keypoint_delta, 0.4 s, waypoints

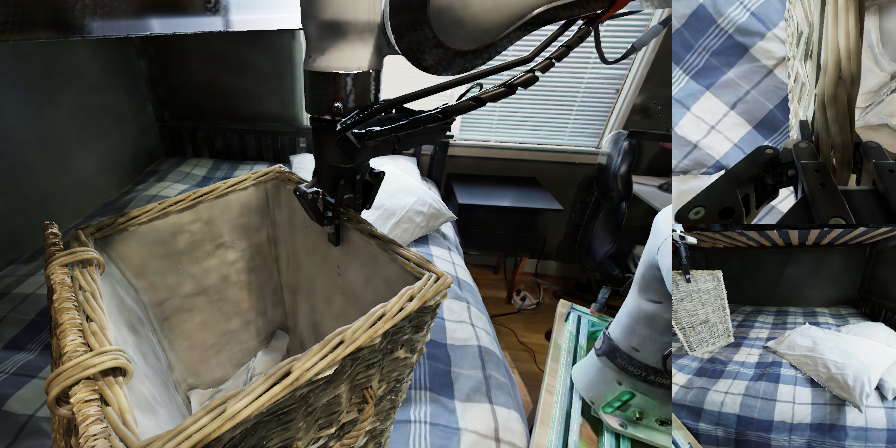R 9 264 402, 1 100 -2, -80 -1 -59, 20. Camera 736, 0 53 85, 100 -1 0

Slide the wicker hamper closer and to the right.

R565480555489499500524501521
